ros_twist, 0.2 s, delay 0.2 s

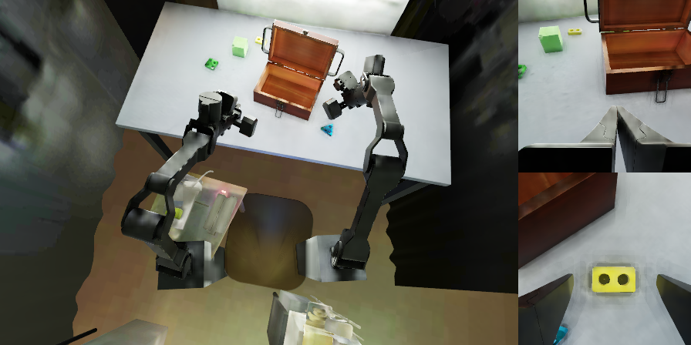R 527 -295 43, 39 26 -88, 52 -86 -2, 71. L 471 56 130, 74 -43 -52, -50 -86 0, 0. Camera 1 8 902, 30 -1 -95, -4 -100 0

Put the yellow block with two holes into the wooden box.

right_twist: {linear: {x: -0.001, y: -0.001, z: -0.026}, angular: {x: 0.01, y: -0.02, z: -0.01}}
right_gripper: {position: 0.031}
left_twist: {linear: {x: 0.000, y: 0.000, z: 0.000}, angular: {x: 0.00, y: 0.00, z: 0.00}}
left_gripper: {position: 0.000}
